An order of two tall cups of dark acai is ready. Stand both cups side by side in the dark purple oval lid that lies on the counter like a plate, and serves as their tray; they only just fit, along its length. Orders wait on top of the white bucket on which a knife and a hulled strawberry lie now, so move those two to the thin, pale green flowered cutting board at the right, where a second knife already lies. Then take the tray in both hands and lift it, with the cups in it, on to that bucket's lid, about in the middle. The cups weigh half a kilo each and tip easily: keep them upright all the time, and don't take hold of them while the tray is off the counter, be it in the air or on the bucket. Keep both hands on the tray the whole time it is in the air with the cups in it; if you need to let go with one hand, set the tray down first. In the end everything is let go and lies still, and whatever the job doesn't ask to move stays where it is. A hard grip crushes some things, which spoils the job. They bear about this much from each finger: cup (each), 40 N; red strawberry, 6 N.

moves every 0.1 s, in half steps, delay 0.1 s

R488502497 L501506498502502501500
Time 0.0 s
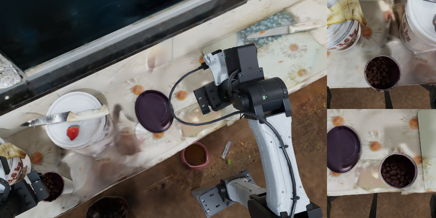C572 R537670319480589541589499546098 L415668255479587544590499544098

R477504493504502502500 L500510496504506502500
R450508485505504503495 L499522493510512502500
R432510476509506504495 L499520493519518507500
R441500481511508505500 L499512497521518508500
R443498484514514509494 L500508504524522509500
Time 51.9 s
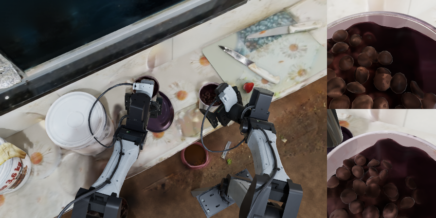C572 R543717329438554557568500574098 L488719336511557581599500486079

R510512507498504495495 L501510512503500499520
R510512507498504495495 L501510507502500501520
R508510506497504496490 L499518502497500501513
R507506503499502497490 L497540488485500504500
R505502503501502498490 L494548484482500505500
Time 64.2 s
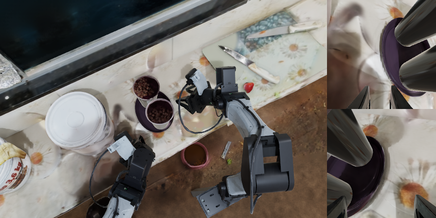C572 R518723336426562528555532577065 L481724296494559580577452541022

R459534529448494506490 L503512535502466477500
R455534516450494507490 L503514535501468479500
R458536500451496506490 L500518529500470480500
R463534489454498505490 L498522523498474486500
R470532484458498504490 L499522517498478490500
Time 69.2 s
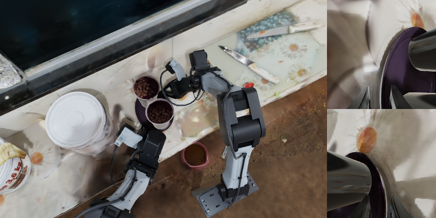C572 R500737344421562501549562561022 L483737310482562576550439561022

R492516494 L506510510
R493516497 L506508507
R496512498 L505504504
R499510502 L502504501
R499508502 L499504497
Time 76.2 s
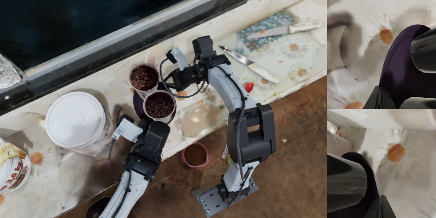C572 R501709343421562503550560562002 L485710310481562576551440562003

R501410485 L498390490
R497414483498498495499 L497394488
R490424480498498495499 L487404485
R482432476498498495499 L479414483
R466448473498500495499 L463428480499504502498
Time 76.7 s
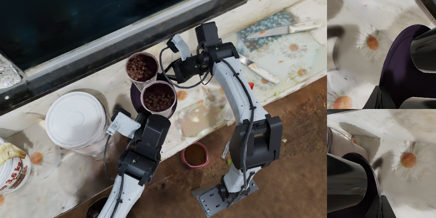C572 R500692341421561504550561562002 L484693309481562576551440562003

R456458472498502495499 L454438480499508502498
R442474473499504493499 L440454482499510502498
R436484476500506491499 L432464485501512503498
R432494476502508490499 L426476489502514501498
R429504477502510490499 L423486490504516502498
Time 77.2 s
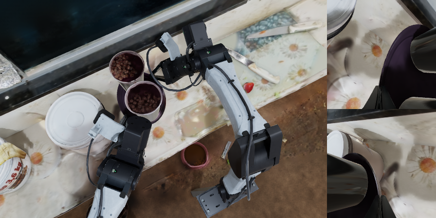C572 R489686336420560503549563560002 L472686304483563575551440562003

R431508478502512490499 L424492493503516504498
R432506481504512491499 L425490495505516504498
R432502485506514492499 L423488499506518505498
R432498485508514493499 L422484501508518506498
R429496486510514494499 L421484503510520507498
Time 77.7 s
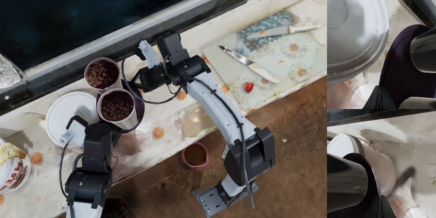C572 R474687330421561504553564555002 L456687299488566574552441561003

R429496486512514494499 L421482503510518507498
R428498488512514494499 L420484504510518507498
R426500487511514496499 L419486504510518507498
R424502488509514495499 L417488503510518507498
R418504486509512495499 L415490502510516507498
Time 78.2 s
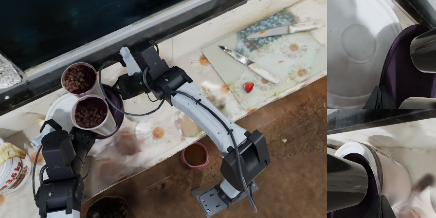C572 R461686326422561511557563552002 L441687295494565575556440557003

R417508487509510495499 L415492502508514506498
R417510487507510494499 L417492503508514506498
R428514493507512494499 L426496507508514506498
R437518497508512493499 L434500513508514506498
R458514504510510494499 L454494518508514506498
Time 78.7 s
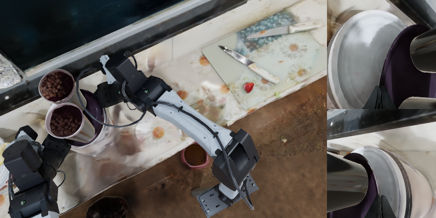C572 R449687321422561513558564550002 L428688291496565576558440555003

R465514508509510495499 L463496522508512506498
R467516509511508496499 L466496521510512507498
R469520510511508496499 L469500523509510509498
R473526511511506496499 L474506523509510509498
R478524514511506496499 L479504525509510509498
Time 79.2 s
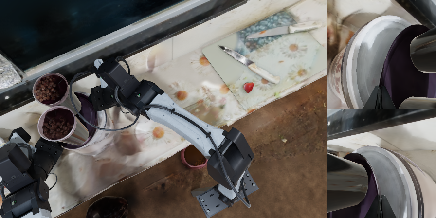C572 R445689320423562514560564548002 L423690290498566575558440554003

R482528514512506494499 L482510525510510507498
R483534512512506494499 L484516524508510506498
R484536510510506494499 L485518522508510506498
R484536510510506494499 L485516522508508506498
R484532510512506494499 L485514522508508506498
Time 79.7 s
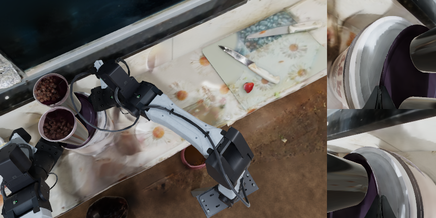C572 R445691320422562514560564548002 L423692291498565576559440553003

R483530512512506494499 L483512521508508506498
R483530512512506494499 L483510521508508506498
R483524512512506494499 L485506522508508506498
R484524510512506494499 L485506522508508506498
R484526510510506494499 L486506520506508505498
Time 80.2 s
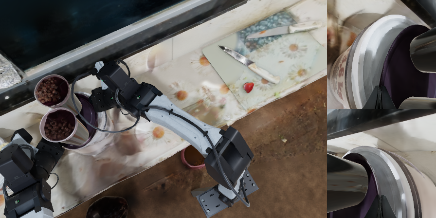C572 R444693320422561514559564548002 L423693291498564576559439553003

R485526508510506494499 L486506520506508505498
R487526509511504492499 L487506518505508504498
R485526508511504492499 L487506518505508504498
R488526507509504491499 L490506515505508504498
R491526505509504491499 L493506514503508504498
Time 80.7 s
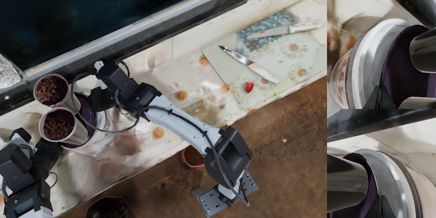C572 R443693321422560516559564549002 L421693292497563577560439552003

R495526506507504490499 L498508514504508502498
R500524504504502491499 L500508513502508501498
R501524503504502491499 L503508512502508501498
R503522504502502490499 L504508511500508500498
R503522504502502492499 L504508511500508500498
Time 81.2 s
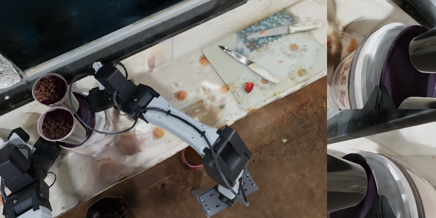C572 R442693321422560518560563549002 L420693292496563578561440551003

R503522504502500492499 L504508511500508500498
R503522504502500492499 L504506511500508500498
R504520502502500492499 L506506512500508500498
R504520502502500492514 L506506512500508500514
R504520502501500494512 L506506510500508500511
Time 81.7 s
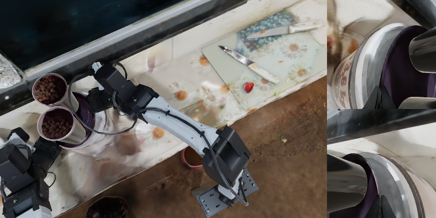C572 R442694321423560519561562550003 L420693292496562578561440551004

R503514504500502496508 L507506508500508500508
R511494519502506501500 L517524492491508496500
R510492520502506501500 L522532486486508493500
R511492519502506501500 L522530486486506491500
R513490519502506501500 L521526483486506491500
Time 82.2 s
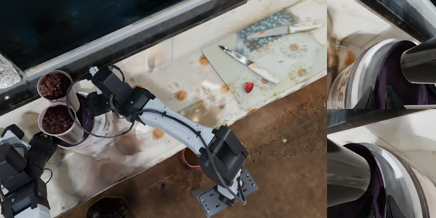C572 R441697319424563516561560551013 L417690295494557582563439548014

R513488519502506501500 L518524482486506491500
R515480520 L513516477486504491500
R519472525 L508510475487504490500
R527464531502506501500 L501502465489504490500
R533456533502506501500 L493494459489502490500
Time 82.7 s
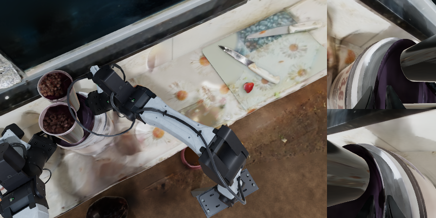C572 R442695320424563516560561551013 L417689295496558581564439546014

R550452535503506499500 L484488439488502492500
R560448533 L474496419484496492500
R554452526 L481514418479494492500
R553448523 L491522421477494492500
R549450519 L498524426477496492500
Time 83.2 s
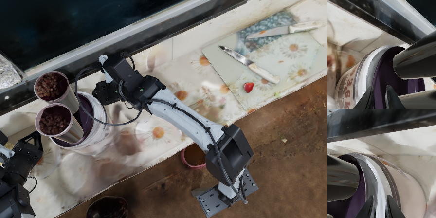C572 R449691326424563516562561550013 L413681289499554584566437541014

R546456515 L493526426478494490500
R545458517 L493526430480492491500
R538460514 L499526437480494491500
R532462511 L504528444480494491500
R529462509 L503528446480494491500
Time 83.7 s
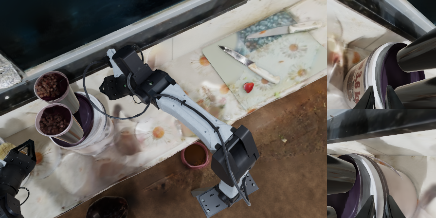C572 R455689328424564516562561550013 L410679283499555584566438541014

R529464509504504502500 L502528448480492491500
R531462510505504503500 L501528447480492491500
R532462513505504503500 L501528447480492491500
R528464511505504503500 L503530451481492489500
R523468508504504502500 L507532457481492489500
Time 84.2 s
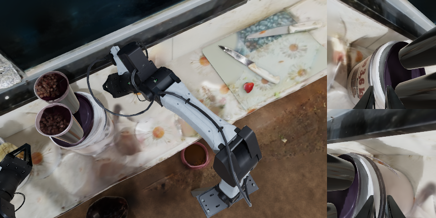C572 R457687329424563515561561550013 L409678280499555583567438541014

R517470506504504502500 L510532460481492489500
R515470505506504501500 L509532462483492490500
R515472505506506501500 L509532462483490490500
R515472505506506501500 L508532464483490490500
R514474507504506502500 L507532466483490490500
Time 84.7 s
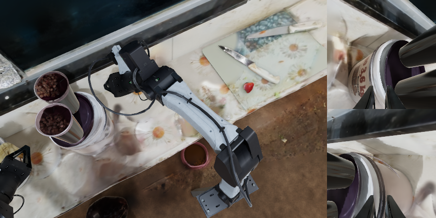C572 R458686329424563515561561550013 L409678279499555583567438541014

R512482508504506500500 L506538474483492490500
R507494508 L505538480483494490500
R503506504 L504530486488496492500
R500508500 L503518493492498494500
R498506499 L501512498
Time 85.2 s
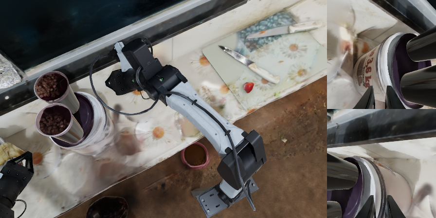C572 R460683330424562519562560551013 L410681275498561579563439548014

R498506499 L499504502
R498506499
R498506499
R498506499
R498506499
R498506499
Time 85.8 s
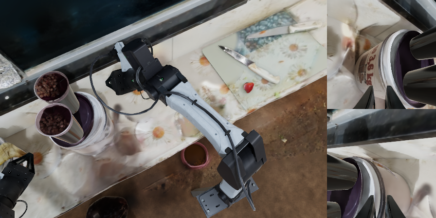C572 R460683330424562519562560550013 L410682275499562578562439549014

R498506499 L499496502
R500506500 L499494502
R499506502 L499496502
R499504502 L499496502
R498506499 L499496502
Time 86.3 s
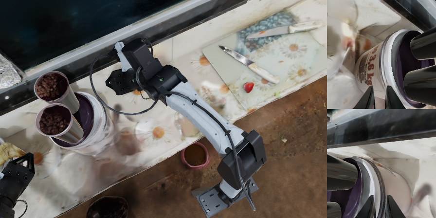C572 R460683330424562519562560550013 L410682275499562578562439549014

R498504499 L499496502
R500504500 L499496502
R499504502 L499496502
R500504500 L499496502
R498504499 L499496502
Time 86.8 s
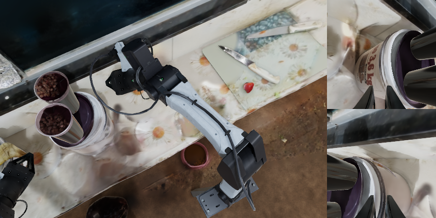C572 R460683330424562519562560550013 L410682275499562578562439549014

R500504500 L499496502
R500504500 L499496502
R500504500 L500496500
R500504500
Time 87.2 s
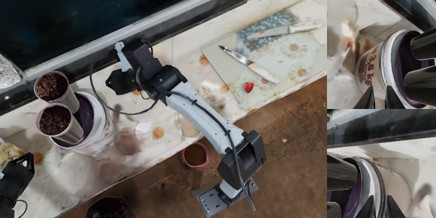C572 R460683330424562519562560550013 L410682275499562578562439549014

R500504500
done
